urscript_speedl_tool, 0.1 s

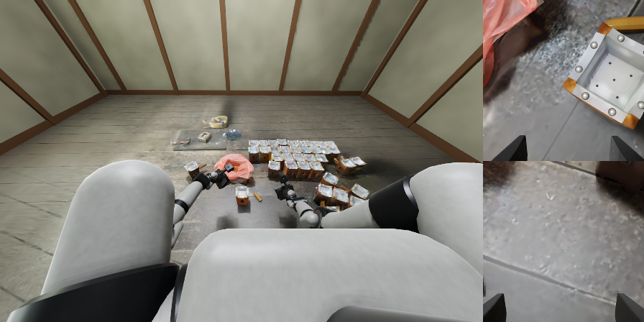R 251 780 486, -22 66 72, 93 -7 35, 53. L -83 684 487, 49 77 41, 55 10 -83, 40. Base. Camera 976, 0 72 69, 100 0 0

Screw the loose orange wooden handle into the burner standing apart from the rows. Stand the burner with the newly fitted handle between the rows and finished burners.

speedl(in_tool([-0.022, -0.041, 0.051, 0.13, 0.11, -0.09]), a=5) # right
rq_move(101) # right
speedl(in_tool([0.019, 0.016, 0.048, -0.15, 0.05, 0.20]), a=5) # left
rq_move(139) # left
set_base([0.000, 0.000, 0.00])
